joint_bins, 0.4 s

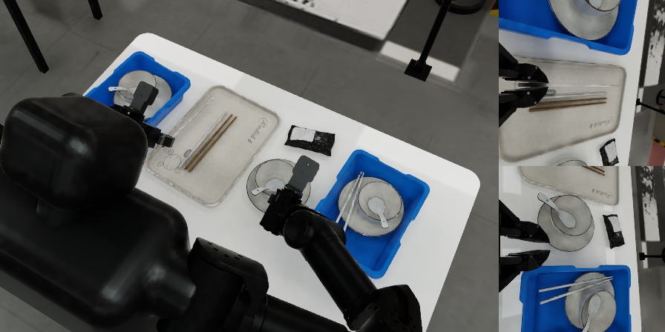R joints -35 -63 64 -122 -106 20 -57, 407 -205 133, 51 7 -86, 0 -100 -8, 13. L joints -4 32 -9 -110 68 64 32, 448 208 76, 52 -21 -83, -10 -98 18, 6. Camera -151 -386 1285, 45 25 -86, 49 -87 0

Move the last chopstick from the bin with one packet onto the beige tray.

137 109 122 131 135 133 147 36 126 118 118 140 116 116 126 0
